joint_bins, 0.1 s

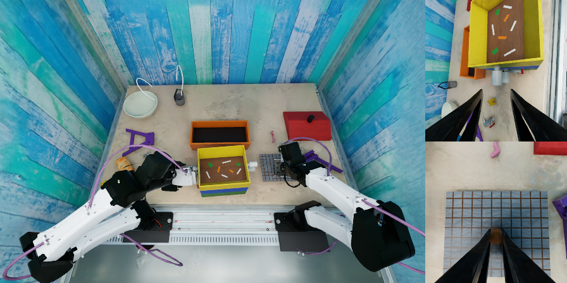R joints 18 62 24 -26 9 15, 230 -260 37, 46 -3 -89, 0 -100 3, 16. L joints -48 38 40 -49 -3 46, 153 149 171, 48 -46 -74, -86 -9 -50, 45. Camera -108 22 852, 49 3 -87, 1 -100 -2

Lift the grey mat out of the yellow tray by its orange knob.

128 129 126 131 128 128 0 128 128 128 128 128 128 122
